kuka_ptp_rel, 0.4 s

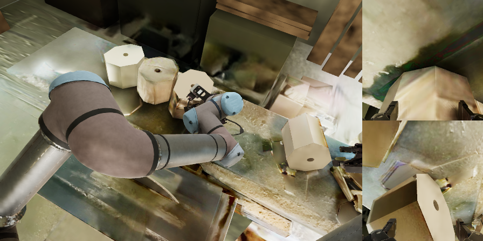R joints 43 -60 91 -98 -47 -112, 616 -549 124, 31 67 -67, -86 51 11, 88. L joints 44 -43 76 -130 -51 -77, 748 3 63, 54 37 -76, -56 83 0, 88. Camera 18 -4 868, 62 5 -78, 22 -97 11

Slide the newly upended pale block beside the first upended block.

R: PTP_REL {A1 0.08, A2 0.41, A3 -0.11, A4 -0.38, A5 0.03, A6 0.10}
L: PTP_REL {A1 -0.01, A2 -0.14, A3 0.01, A4 0.09, A5 -0.04, A6 0.04}
